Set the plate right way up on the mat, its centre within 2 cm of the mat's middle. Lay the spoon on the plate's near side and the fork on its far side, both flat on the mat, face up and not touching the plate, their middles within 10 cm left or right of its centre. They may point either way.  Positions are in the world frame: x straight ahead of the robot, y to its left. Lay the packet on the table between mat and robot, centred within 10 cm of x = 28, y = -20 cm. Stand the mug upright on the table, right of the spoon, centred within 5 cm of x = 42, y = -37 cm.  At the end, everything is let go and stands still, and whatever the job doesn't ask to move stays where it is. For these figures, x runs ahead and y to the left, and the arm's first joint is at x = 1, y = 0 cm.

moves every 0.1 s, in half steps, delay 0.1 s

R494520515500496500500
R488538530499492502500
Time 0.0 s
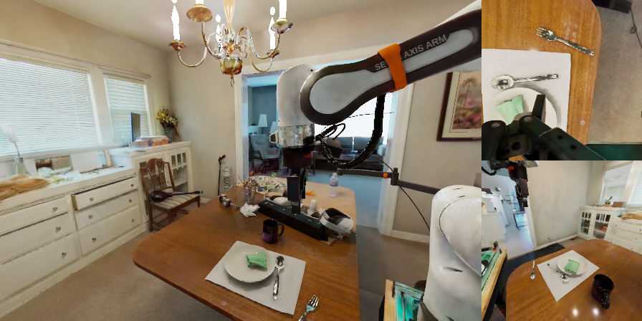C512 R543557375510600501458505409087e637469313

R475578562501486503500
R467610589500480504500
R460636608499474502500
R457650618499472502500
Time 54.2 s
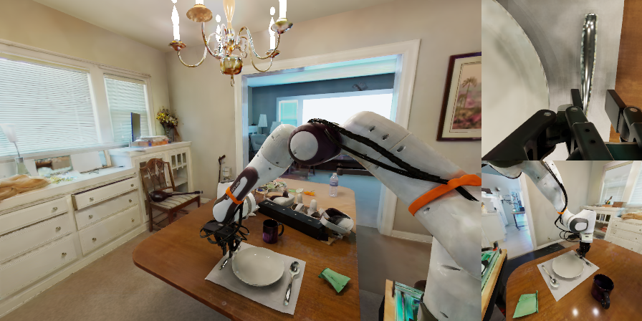C512 R486647446499600498411500546028e558510382

R576412549501494498500
R612416574501492498500
R642426595499490497500
R654436606499490497500
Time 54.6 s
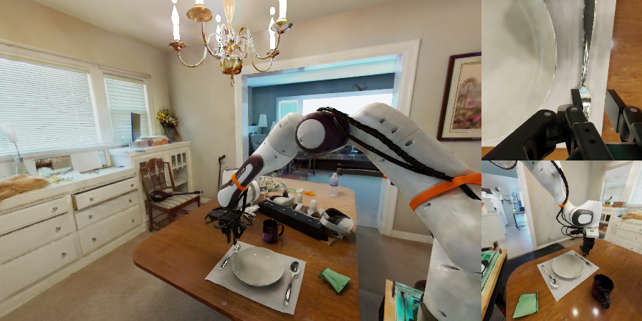C512 R497635457499600499410499543028e564504384

R654442606499490497507
R647444602501488498507
R636446596501488498508
R627446593501488498500
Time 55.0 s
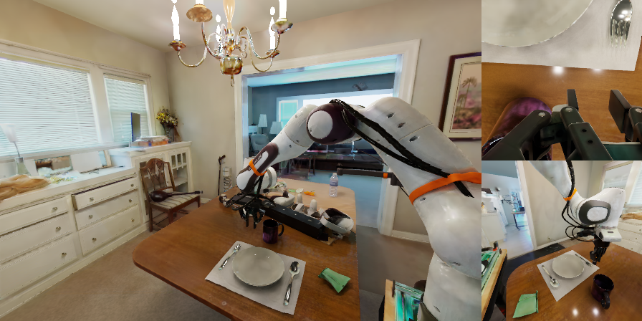C512 R520627475499600499408499539036e575500389

R598466575501490498506
R571486558501492498500
R535500531
R509506512
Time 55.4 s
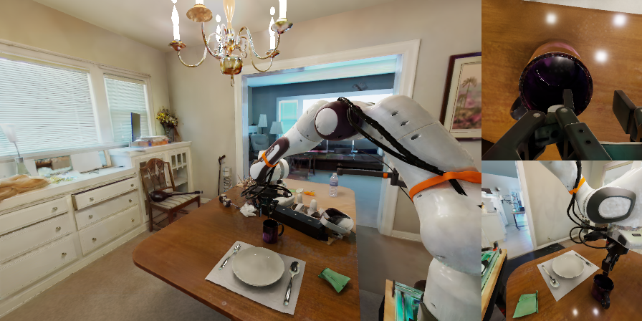C512 R534622485499600500407499536042e581498391

R495508504
R492506502
R494506503
R495506504
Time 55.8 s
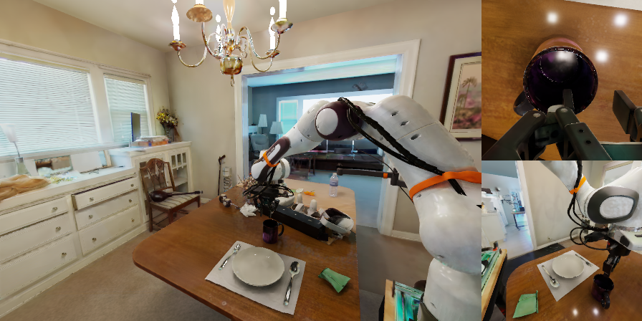C512 R534622485499600500406499535042e581499392

R499506506
R503504506
R504502505
hold
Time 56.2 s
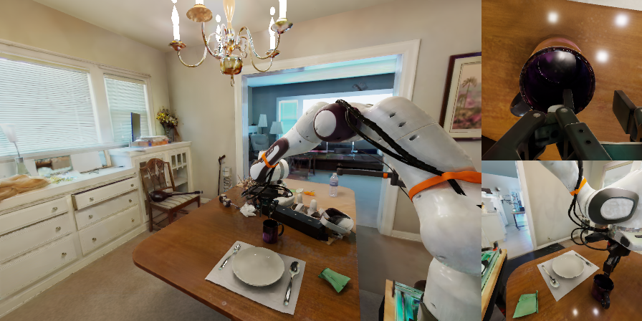C512 R534623486500600500406500535042e580500392

hold
hold
R497498496
R497498496
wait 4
R498514495
R495530493
R491546491500498500500
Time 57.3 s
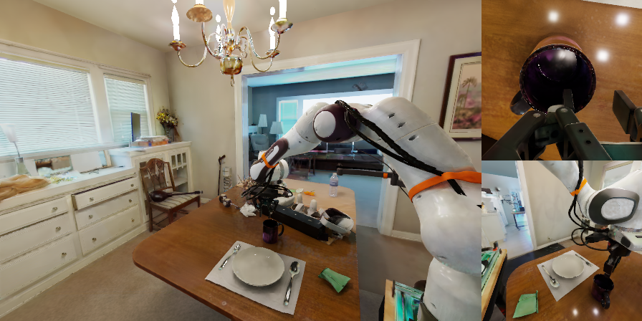C512 R534624486500600500406500534042e580500392

R487560490
R489560496
R490554501
R493546508
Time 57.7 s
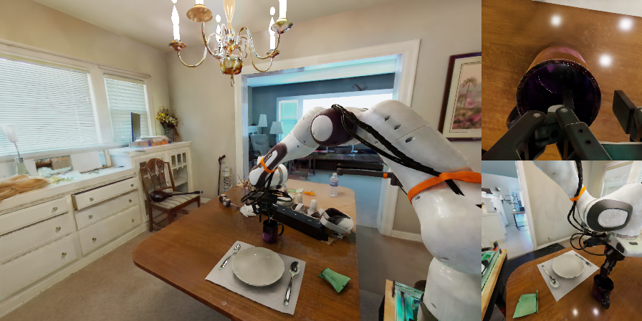C512 R533631483501600498406502533042e579503393

R494540510
R493528512
R493518512
R492510514
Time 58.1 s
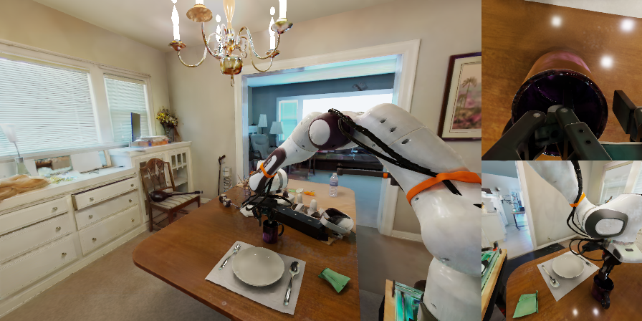C512 R533636483501600498406502533042e578505394

R493506512
R493506512503500502460
R494508510503500502460
R495508509503500502462
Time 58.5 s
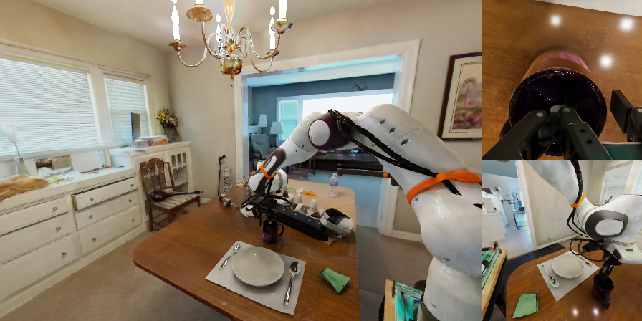C512 R533636484501600499406501533028e578506395

R496508507502500501472
R498504503502500501483
R500502500500500500491
R500492500500500500491
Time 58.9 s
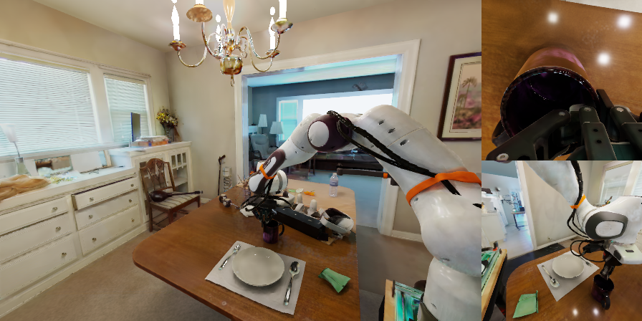C512 R532636485500600500406500533010e578506395

R500480500500500500491
R500470500
R500458500
R500444500
R502432497
R504438493
R506446490
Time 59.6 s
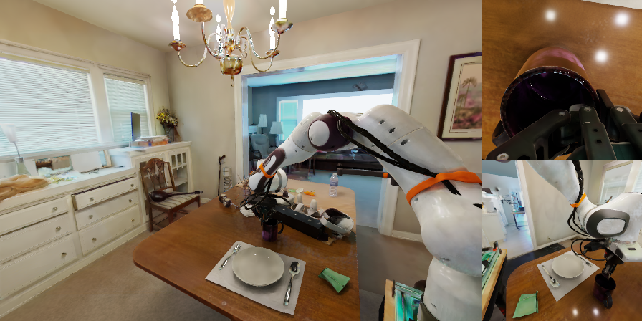C512 R531633486499600501406499533010e578506395

R508458486
R509466484
R509468484
R509468484
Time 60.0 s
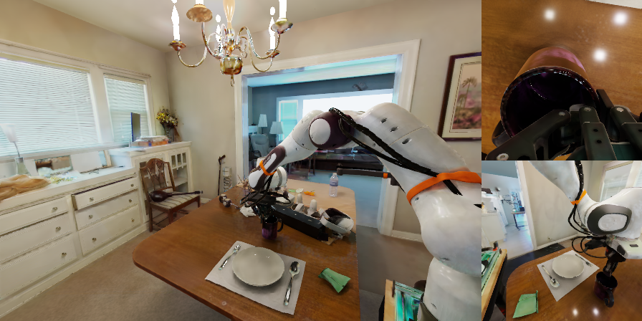C512 R531631486499600501406499533010e578504394

R508470486
R507476488
R506488490
R505498491
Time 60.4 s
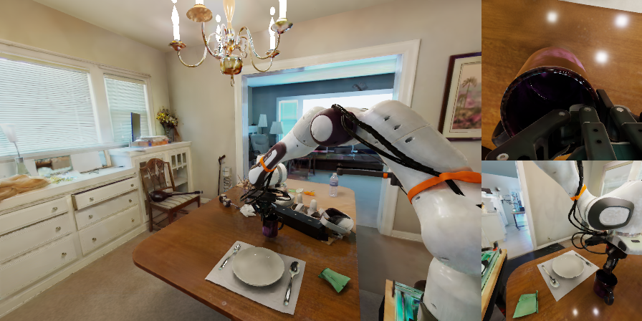C512 R532627485500600500406500533010e579502393

R505504496
R502506501
R500506504
R498502508
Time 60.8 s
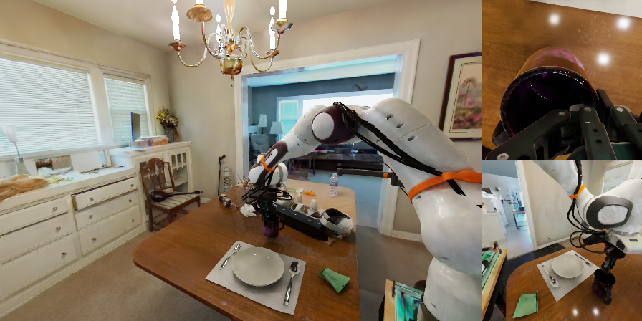C512 R532627484500600499406501533010e579501392

R498502508
R498502508
R498502508
R496502507
R496502507
R497502505
R497502505
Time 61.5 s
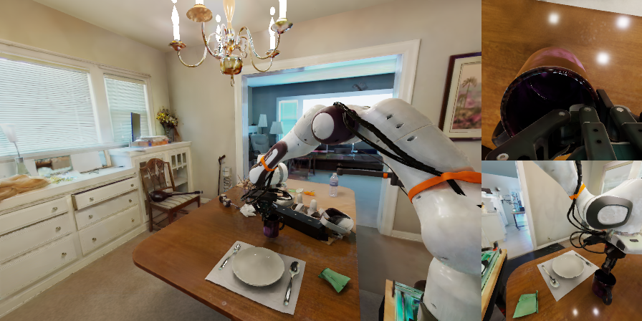C512 R532627484500600500406500533010e579501392

R498504503
R498504503
R523506492
R548508483
R595512466
R634512444
R662504427
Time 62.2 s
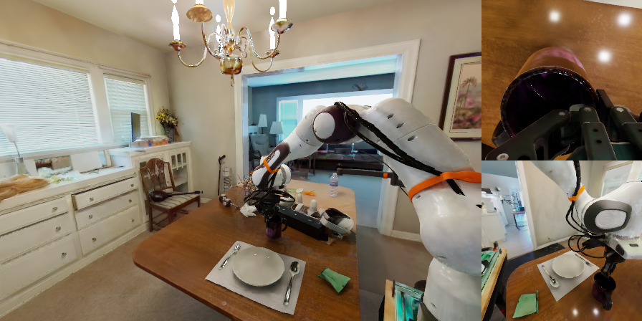C512 R540631484500600501406500534010e582499392

R673496415
R670490409
R662488407
R620498420
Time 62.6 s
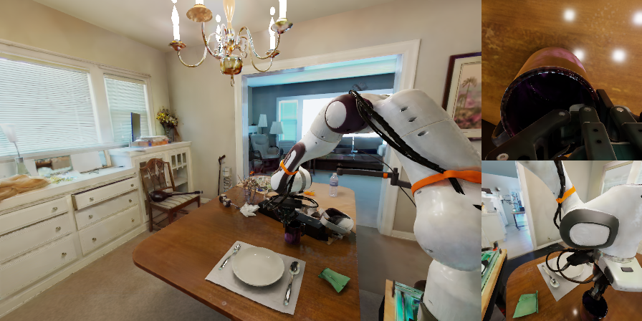C512 R565633476501600500406501534010e590493390

R579508436
R537514454
R509518468
R498510478
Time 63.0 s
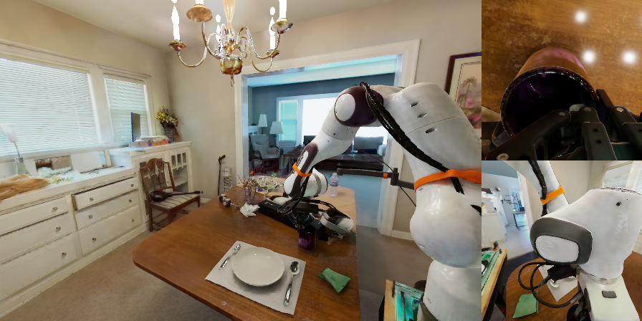C512 R576636470501600500406501534010e595489389

R497504485
R497504485
R497504485
R497504485
R497504485
R497504485
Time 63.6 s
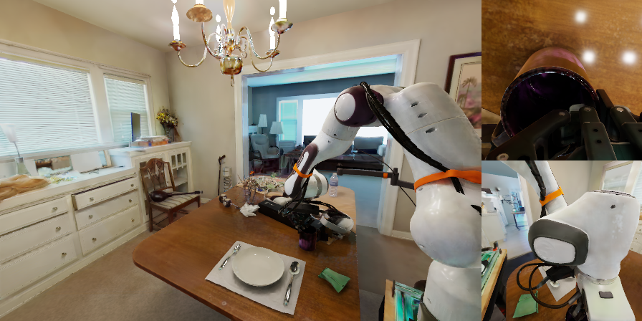C512 R576636470501600501406501533010e595489389

R497504485
R497504485
R496506486
R498506487
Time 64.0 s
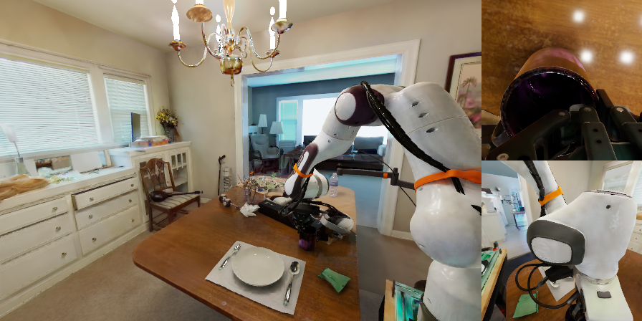C512 R575636469500600501406500533010e595489388

R500506488
R501504489
R503504490
R504504493
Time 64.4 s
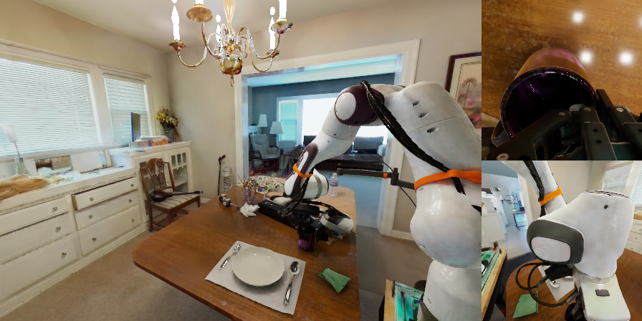C512 R575636469500600501406499533010e595488388

R504504493
R505504496
R505504496
R505504496
R505504496
R505504496
R505504496
R505504496
R505504496
R505504496498500499527
R505504496498500499527
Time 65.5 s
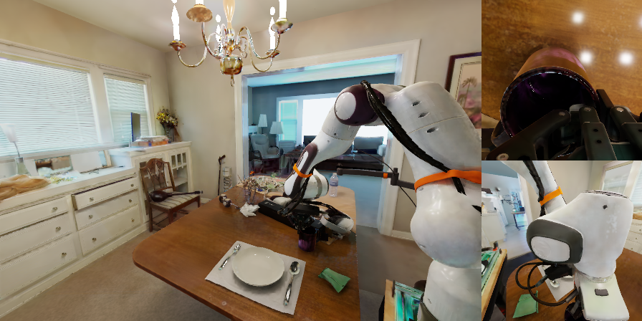C512 R575636468500600501406499533011e595488388

R504504497498500499525
R501496510500500500515
R497474521503500499505
R497456521
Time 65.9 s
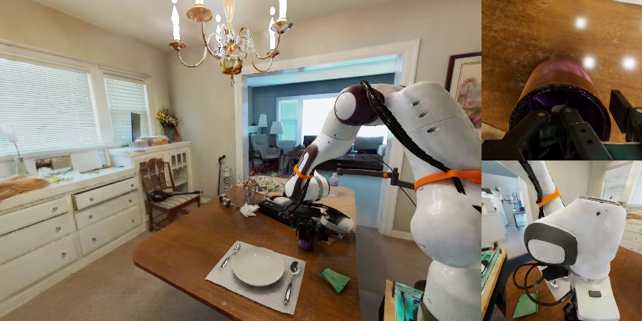C512 R576638466500600499406500534037e595488388

R497440517
R499426511
R498412503
R497404498
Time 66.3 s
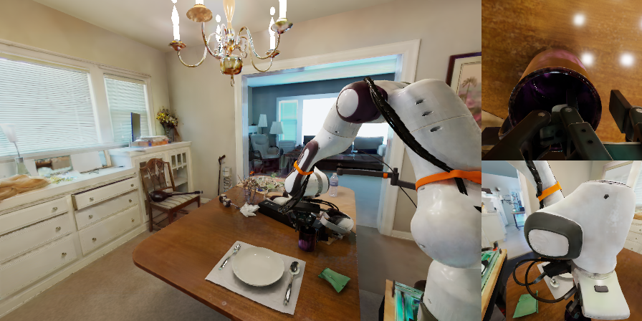C512 R575631468500600500406500534036e595485384

R476390464
R458380431
R438372397501500498517
R428366378501502498517
